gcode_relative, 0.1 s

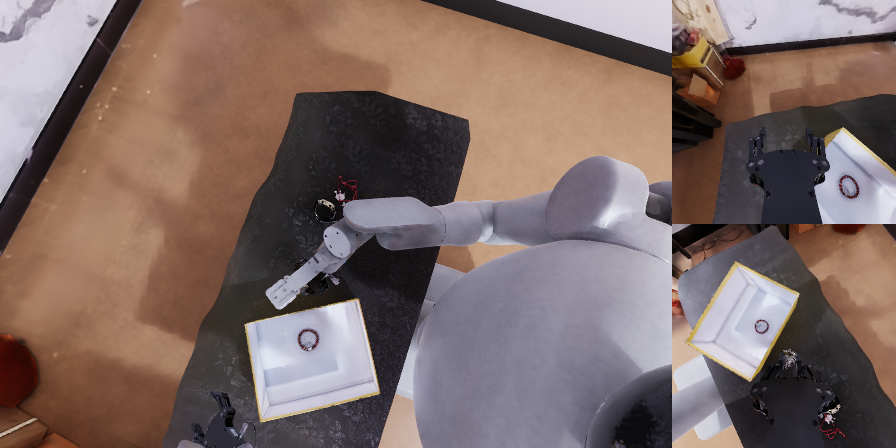R 355 -8 240, 25 49 -84, 87 -50 -3, 21. L 458 324 228, 80 -11 -59, -15 -99 -2, 69. Camera 287 -37 1021, 6 -17 -98, -94 -35 0

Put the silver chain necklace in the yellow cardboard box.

T1 G91 G1 X-5.1 Y25.1 Z12.1 A0.8 B-0.7 C2.9 S0.0
